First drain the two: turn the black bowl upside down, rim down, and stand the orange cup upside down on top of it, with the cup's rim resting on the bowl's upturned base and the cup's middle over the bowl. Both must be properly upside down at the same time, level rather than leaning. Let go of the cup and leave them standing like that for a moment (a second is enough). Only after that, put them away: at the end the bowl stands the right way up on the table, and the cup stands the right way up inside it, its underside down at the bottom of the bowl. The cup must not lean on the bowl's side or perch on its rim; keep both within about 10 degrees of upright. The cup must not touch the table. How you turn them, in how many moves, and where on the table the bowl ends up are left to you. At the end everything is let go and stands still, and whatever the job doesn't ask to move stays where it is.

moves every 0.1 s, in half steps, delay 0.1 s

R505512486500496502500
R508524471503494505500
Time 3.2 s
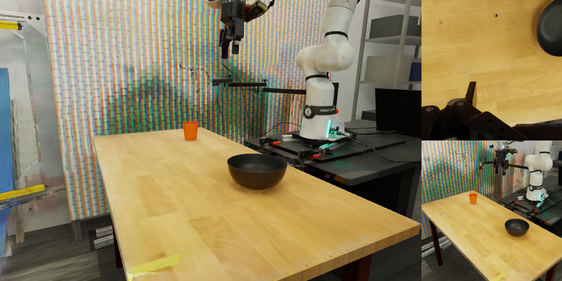C514 R517488493496599486533488406087e626402556

R516552437507486511500
R522574410510480514500
R530600384513478520492
R536614368513476521492
R543618362514480525483
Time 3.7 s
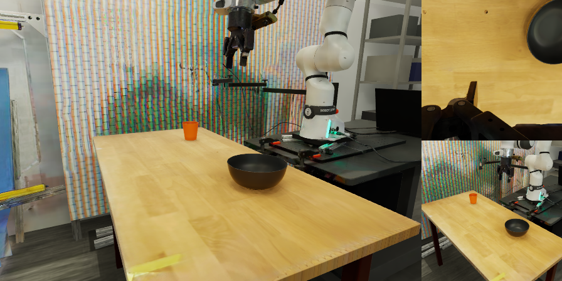C514 R522499479490599489544494410082e623402552

R549618361514482525490
R556610367513488528480
R561604370511494530489
R569594378508500533479
R573586384505506536489
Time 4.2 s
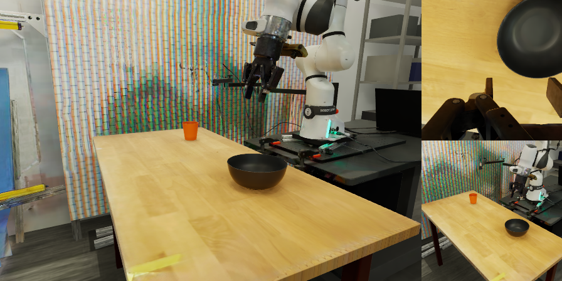C514 R534520454474596498553512416057e614403540

R577574391497510540480
R577564395492514543490
R577556403487518546490
R577550411485520549500
R571546419478520555500
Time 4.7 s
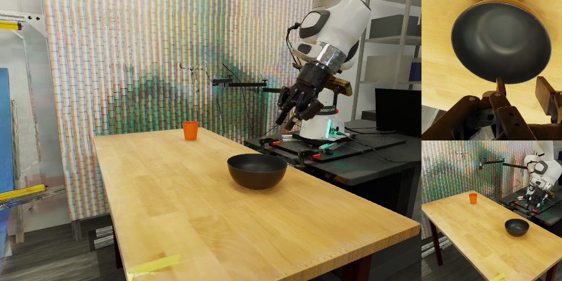C514 R552535437449586499543525413036e606407528

R566544424473520560500
R548548435469516557500
R535552442468512553500
R512548454473508542500
R495542462479504532500
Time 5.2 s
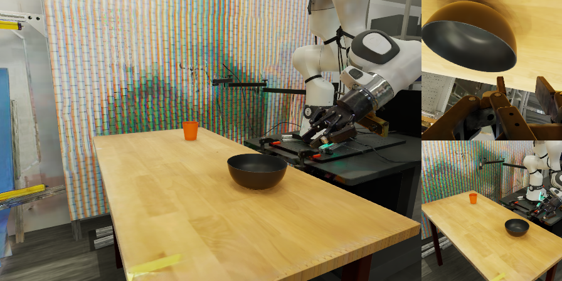C514 R565544428422562494526523406036e604414512

R485526471486504520500
R480510478491502513500
R483498481494502508500
R486490485495500505500
R490490486497500505500
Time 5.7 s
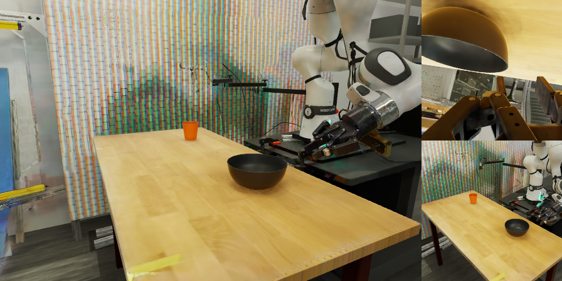C514 R565549425417555491523519405036e602420504

R491490488497500505500
R492494492
R495498495
hold
hold
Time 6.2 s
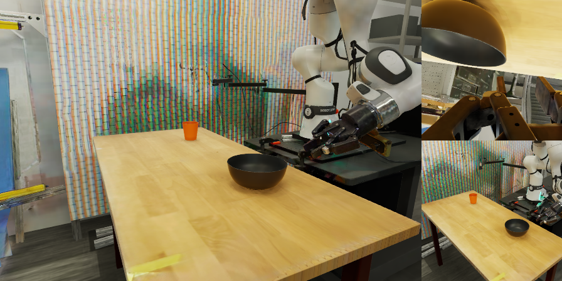C514 R564548424416553490522518404036e602420504

hold
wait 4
R487500499500500502500
R475502498
R447508492499500506500
R423512490500500508500
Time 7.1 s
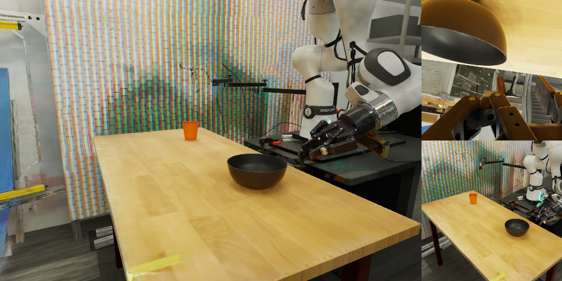C514 R562548423415551490522519404036e601421503

R406526488500500508500
R398536488499502506500
R409552489
R423562490498502500500
R445566493
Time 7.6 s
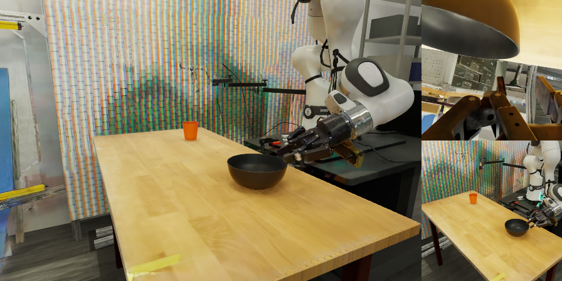C514 R545551422411545491520520404036e596426499

R459564493
R474552494
R482538494501498494500
R490524494501498494500
R495514495499498494500
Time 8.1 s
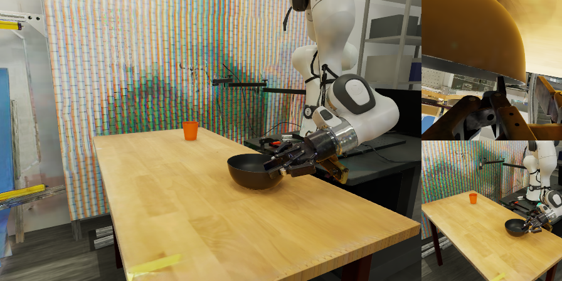C514 R537561421411544491520521404036e592433495

R497510497499500494464
R498508499498500492464
R498508499499500494466
R498508500499500494476
R498506500501500494486
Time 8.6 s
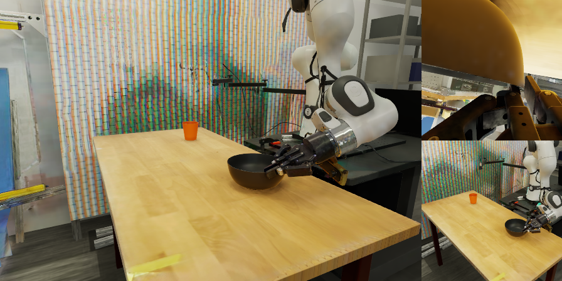C514 R537561421411544490520520404010e591433494

R502506500501500494493
R504506501501498496493
R506504501501498496493
R506504501
R506504501
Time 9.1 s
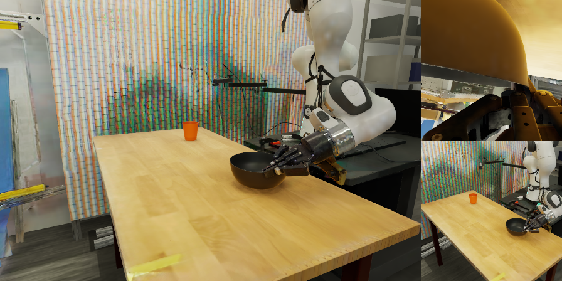C514 R536561421411545491520519404006e591433495

R507496502
R509486502
R509472502
R509460504
R506452507
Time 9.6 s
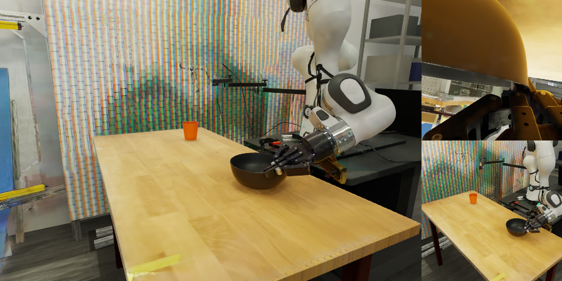C514 R537561420413547489521518404006e590433496

R501446512
R498450517503502505494
R497458521505504505494
R499466521505504505494
R499472521505504505494
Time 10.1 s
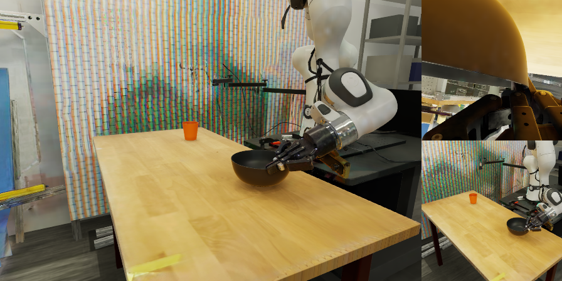C514 R537558418413548488523517404006e591430497

R499472521505504505494
R496472519505504505494
R498472517503504505494
R497478513
R498486509
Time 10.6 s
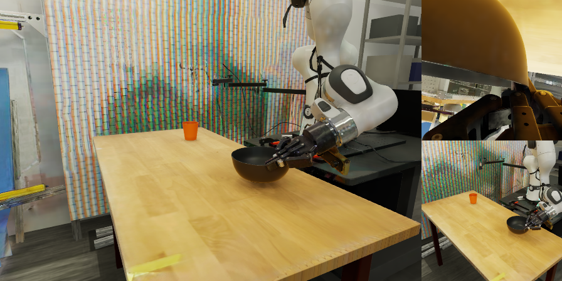C514 R537555420413547489522518404006e592429498

R499494504
hold
R501502498
R501504496
R501504496
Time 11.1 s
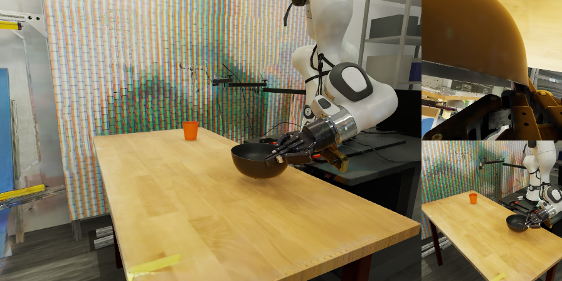C514 R537554421412546490521519404006e592428499

R501504496
R501504496
R499504496
R500504498
R498504499
R498504499
R500498498511498502494
R502490500520494505494
R510484500546488512494
R518478500566484517494
R531484501591480519494
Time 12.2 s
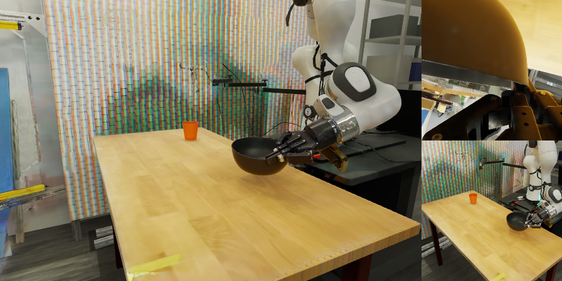C514 R538552422410544493523533408006e594428498

R539496501608478519494
R548510503619480516494
R550520502623482516494
R553526506627484513494
R555530507628486510494
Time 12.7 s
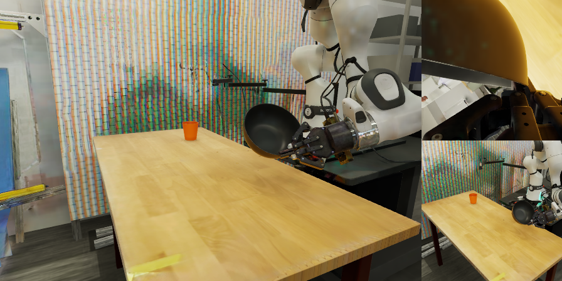C514 R547550425406532508525586456006e600433491

R560530510629492508494
R565528513628496508494
R572526518628500508494
R577528520628504508494
R584530525628508508494
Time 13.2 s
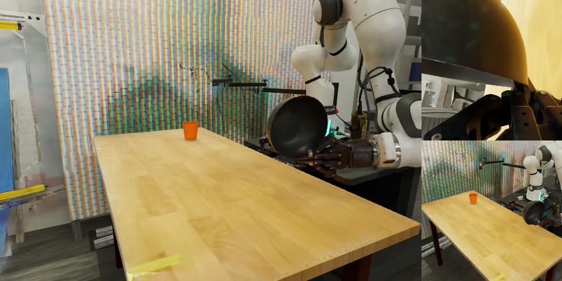C514 R561554431403513522520591536006e609447480

R590532530626514509494
R592536533622520512494
R595540537621526514494
R591548538613532516494
R587554537605536518494
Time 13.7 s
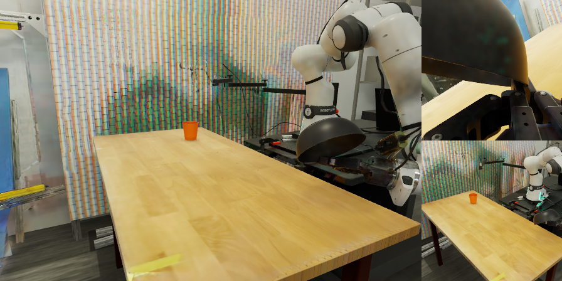C514 R580558440406485529522536591006e622468473

R571560530587538520494
R557564523573536519494
R536566514551530516494
R522564505534526514494
R510556498517518510494
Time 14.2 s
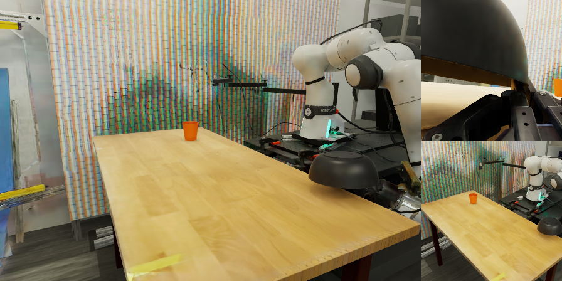C514 R593568447414458530538486591006e634495473

R502546493504512509494
R500532490498506507494
R499522488495504505494
R497512486495500503494e515528513
R497506486e514516509
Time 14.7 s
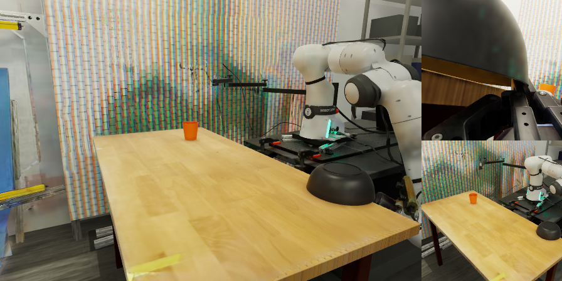C514 R594575448418453532545481587006e637508476

R497504488
R495508489
R491510490494498499494
R489510490494498499494
R490508492
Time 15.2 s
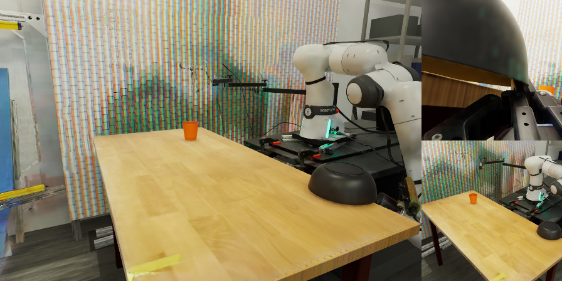C514 R595575447418452532545482588006e639509477

R495506495
R500504498
hold
hold
hold
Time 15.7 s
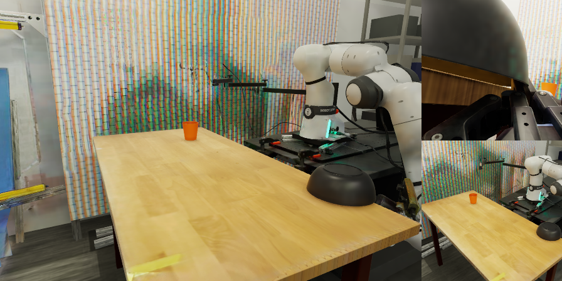C514 R594576446418453533545484588006e639510478

hold
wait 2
R498500500500500500531
R498500500500500500531
R498500500500500500529
R498500500500500500520
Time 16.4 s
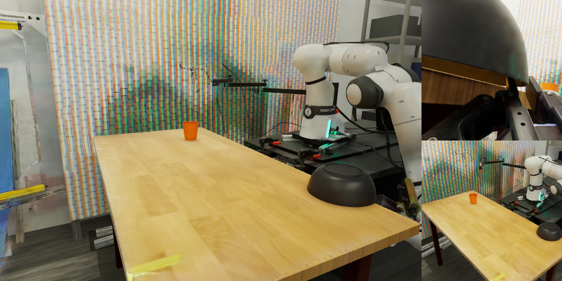C514 R594576446418453533545484588021e639510478

R499500502500500500511
hold
hold
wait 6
R519518502529514483500
R537538501558526466500
